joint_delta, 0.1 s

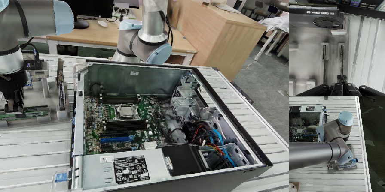R joints 28 -74 117 -133 -91 21, 351 -379 48, 0 0 -100, 99 13 0, 2. Camera 763 -214 491, -70 34 -63, 25 94 23

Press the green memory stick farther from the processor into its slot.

R500469482549500500499
